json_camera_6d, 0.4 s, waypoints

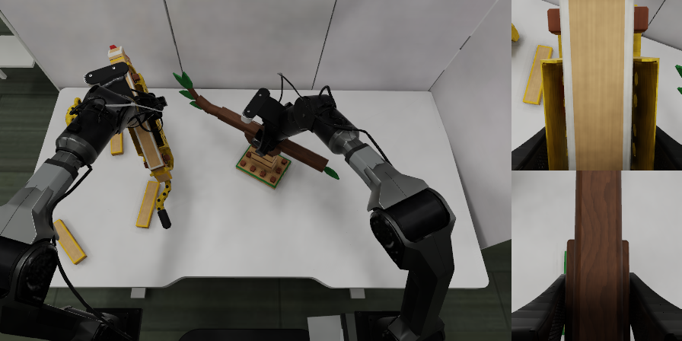R 13 -87 814, -45 12 89, 50 -79 36, 41. L -261 -127 749, -12 -14 98, 94 -35 6, 63. Camera 856, 2 -43 -90
{"right": {"position": [0.013, -0.087, 0.814], "rotation": [-0.741, -0.604, -0.295, 0.501, -0.788, 0.357], "gripper": 0.041}, "left": {"position": [-0.261, -0.127, 0.749], "rotation": [-0.332, -0.927, -0.172, 0.936, -0.347, 0.064], "gripper": 0.063}}

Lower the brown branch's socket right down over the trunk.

{"right": {"position": [0.013, -0.084, 0.821], "rotation": [-0.742, -0.601, -0.298, 0.498, -0.791, 0.355], "gripper": 0.000}, "left": {"position": [-0.261, -0.127, 0.749], "rotation": [-0.338, -0.925, -0.172, 0.933, -0.354, 0.072], "gripper": 0.022}}
